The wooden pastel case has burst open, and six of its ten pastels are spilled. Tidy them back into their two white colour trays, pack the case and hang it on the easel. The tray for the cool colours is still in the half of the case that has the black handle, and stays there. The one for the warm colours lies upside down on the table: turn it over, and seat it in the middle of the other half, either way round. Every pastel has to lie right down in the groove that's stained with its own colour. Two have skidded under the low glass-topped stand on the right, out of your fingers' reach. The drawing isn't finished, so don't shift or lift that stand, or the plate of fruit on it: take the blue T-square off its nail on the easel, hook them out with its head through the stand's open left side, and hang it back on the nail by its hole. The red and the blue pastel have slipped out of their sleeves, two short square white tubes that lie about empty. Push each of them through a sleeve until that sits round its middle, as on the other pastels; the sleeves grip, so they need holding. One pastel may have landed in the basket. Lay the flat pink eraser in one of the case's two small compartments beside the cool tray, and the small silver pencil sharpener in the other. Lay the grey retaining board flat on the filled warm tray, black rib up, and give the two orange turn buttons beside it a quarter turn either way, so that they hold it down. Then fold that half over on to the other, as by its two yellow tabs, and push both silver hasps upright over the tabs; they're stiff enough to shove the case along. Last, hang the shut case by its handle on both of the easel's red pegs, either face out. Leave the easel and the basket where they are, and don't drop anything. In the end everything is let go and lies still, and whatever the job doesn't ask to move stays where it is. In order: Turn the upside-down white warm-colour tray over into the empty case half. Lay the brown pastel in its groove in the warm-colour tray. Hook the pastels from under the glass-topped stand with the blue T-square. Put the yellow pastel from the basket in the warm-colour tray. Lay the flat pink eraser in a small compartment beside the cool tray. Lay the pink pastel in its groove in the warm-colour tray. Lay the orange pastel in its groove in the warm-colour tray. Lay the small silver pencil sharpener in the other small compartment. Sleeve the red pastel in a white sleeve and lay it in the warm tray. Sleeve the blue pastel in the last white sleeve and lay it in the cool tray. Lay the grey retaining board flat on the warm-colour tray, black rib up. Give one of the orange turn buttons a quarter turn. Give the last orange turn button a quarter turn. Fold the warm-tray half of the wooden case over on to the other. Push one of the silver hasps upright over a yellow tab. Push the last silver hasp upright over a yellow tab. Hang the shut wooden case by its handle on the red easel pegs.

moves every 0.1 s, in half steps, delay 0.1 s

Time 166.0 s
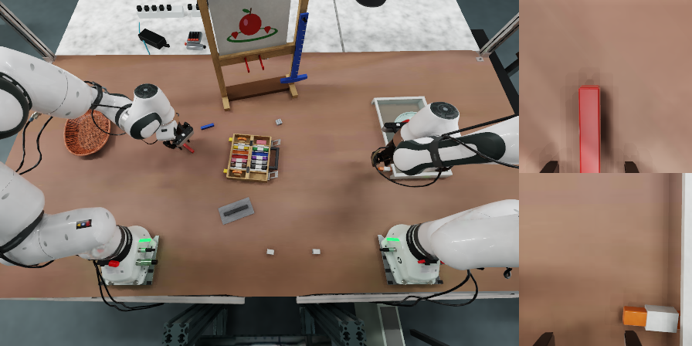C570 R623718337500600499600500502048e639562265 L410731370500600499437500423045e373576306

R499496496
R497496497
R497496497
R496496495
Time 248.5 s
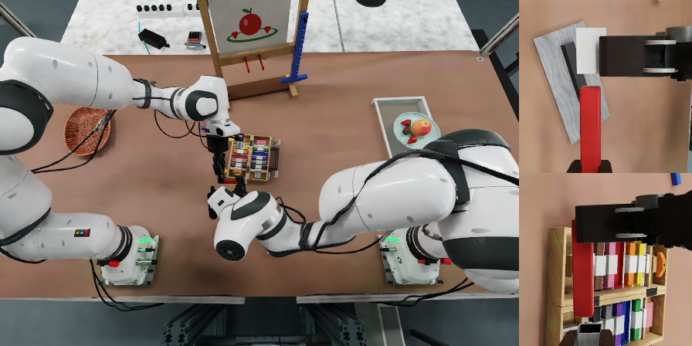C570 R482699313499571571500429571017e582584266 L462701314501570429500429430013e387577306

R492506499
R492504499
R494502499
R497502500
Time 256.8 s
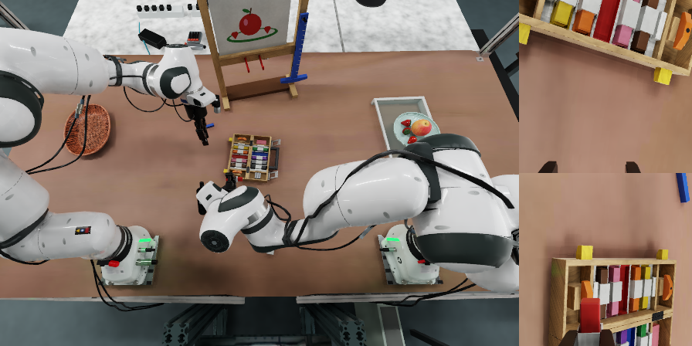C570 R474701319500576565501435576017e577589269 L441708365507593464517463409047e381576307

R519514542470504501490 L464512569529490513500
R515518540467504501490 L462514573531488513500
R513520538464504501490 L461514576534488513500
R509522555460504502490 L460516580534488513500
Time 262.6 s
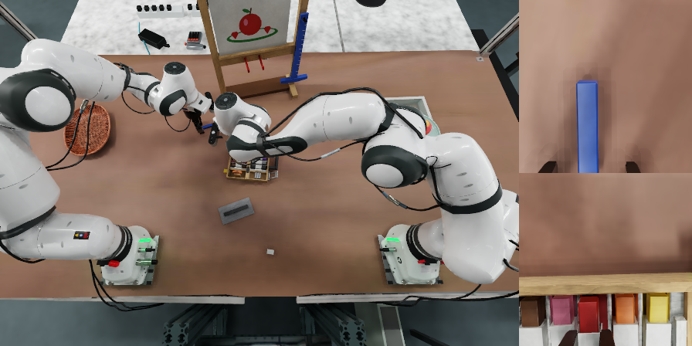C570 R475725353500600499511501599017e576614305 L428732392500600499533499405047e383586318

R503502503 L504502502
hold
hold
hold
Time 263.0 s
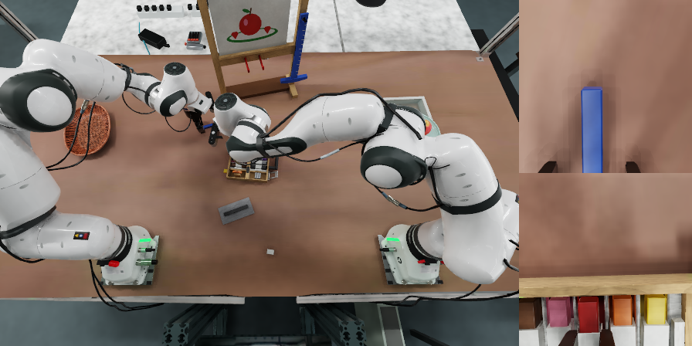C570 R475725353500600499511501599017e576615305 L429732393500600500533500406047e383586318

L497500497
L497500497
L497498497
L499498496
L499498496
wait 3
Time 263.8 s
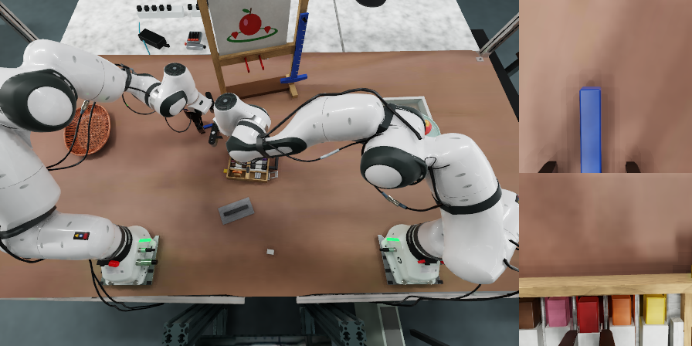C570 R475725354500600500511500599017e576615305 L429732393500600500533500406047e383587318

hold
hold
R502498499500500500514
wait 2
R502498499500500500496
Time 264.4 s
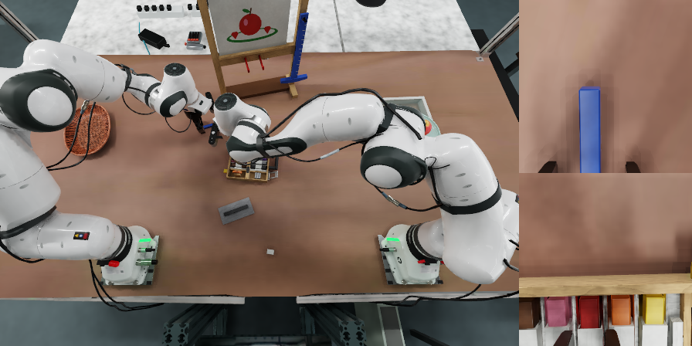C570 R475725354500600500511500599031e576615305 L429732393500600500533500406047e383586318

R502498499500500500489
R502498499500500500489
hold
hold
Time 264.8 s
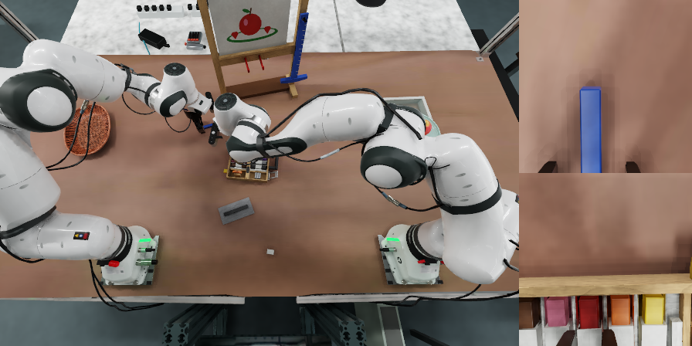C570 R475725354500600500511500599020e576614305 L429732393500600500533500406047e383586318

hold
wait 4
R503494497
R503486497
R503472497
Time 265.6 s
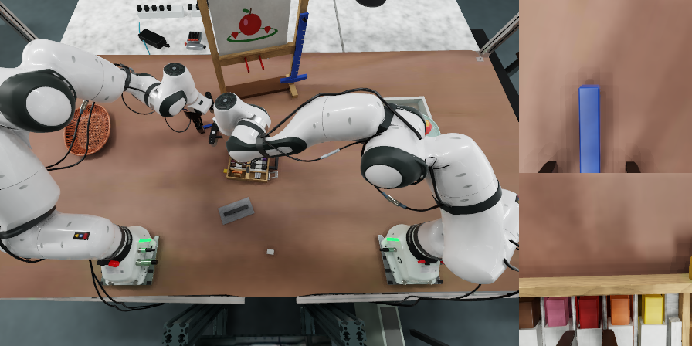C570 R475725354500600500511500599020e576614305 L429732392500600500533500406047e383586318

R503462497
R512442483499500498528
R517426468496500498528
R531440440496502498527
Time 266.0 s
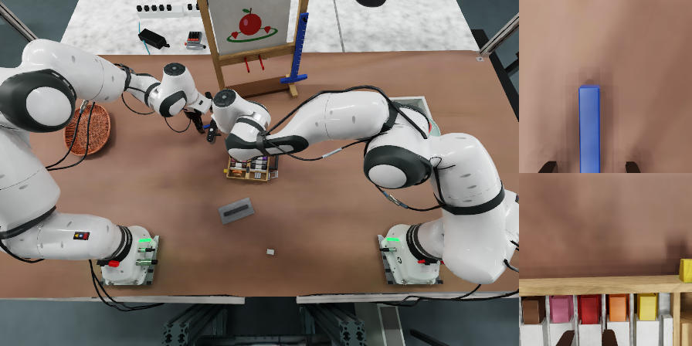C570 R474718353499600501510499599033e577610304 L429732392500600500533500406047e383586318

R542458419496504498514
R550480404496504498500
R543494423496504498500
R541498424
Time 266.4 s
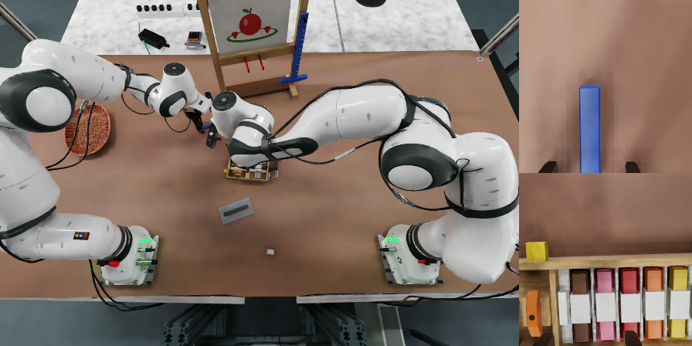C570 R479713341501600501511499599048e581600299 L429732392500600500533500406047e383586318

R540498423496504501500
R538498414497506503500
R531496430497506503500
R533494426497506503500
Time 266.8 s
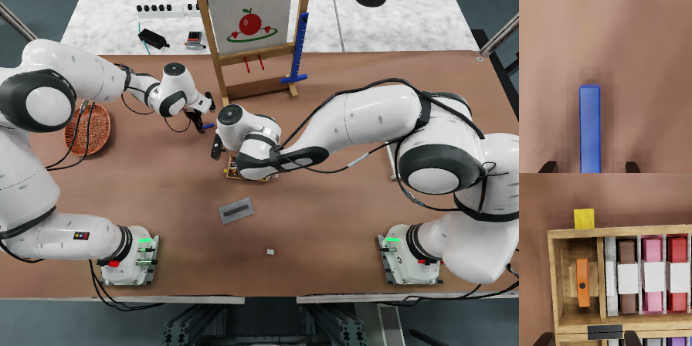C570 R483713331501600501513499599048e584594296 L429732392500600500533500406047e383586318

R533492424497506503500
R534492412497506503500
R527492429497504503500
R529490425497506503500
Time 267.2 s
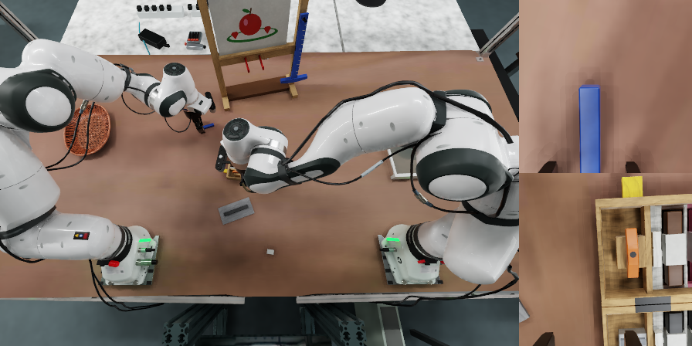C570 R488714320501600501514499599048e587588292 L429732392500600500533500406047e383586318

R530490423497506503500
R532490414497506503500
R524490431495506504500
R524490428495506504500
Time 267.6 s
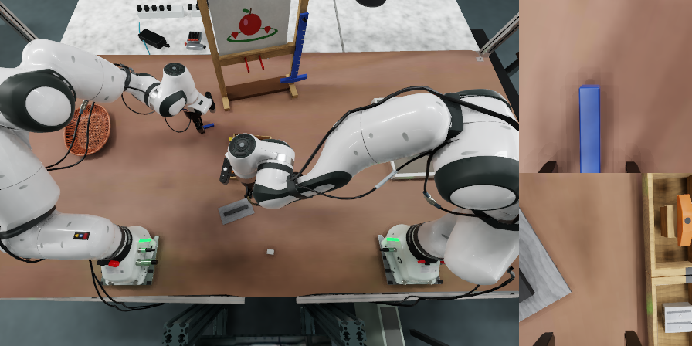C570 R492714309502600501515499599048e589583287 L429732392500600500533500406047e383586318

R526488424495506504500
R528490415495508504500
R521488431497506503500
R524486428498506504500
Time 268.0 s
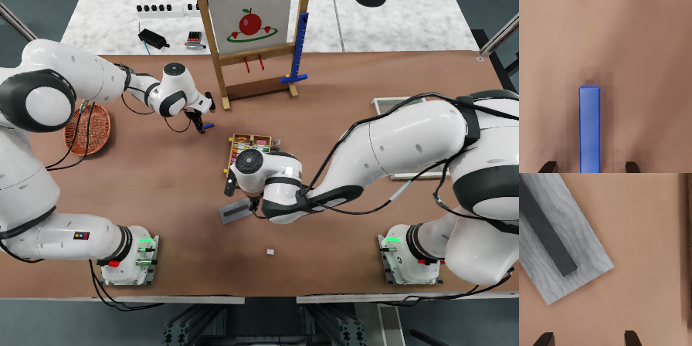C570 R496714298502600501516499599048e592580283 L429732392500600500533500406047e383586318

R523486424498506504500
R525486414495508504500
R519486432495506504500
R520486429495506504500
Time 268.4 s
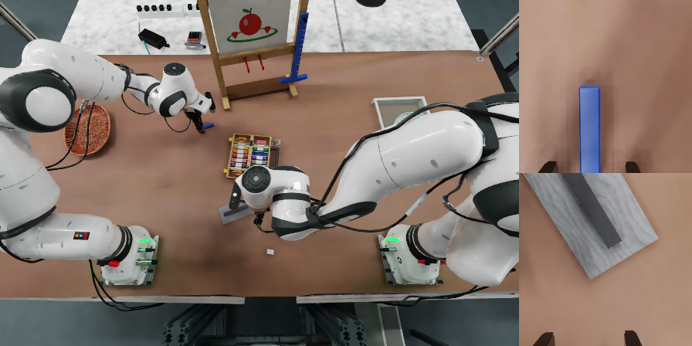C570 R501714286502600501517499599048e594577279 L429732392500600500533500406047e383586318

R521486428498508504500
R524486416498508504500
R516486432498506504500
R517484429495506504500
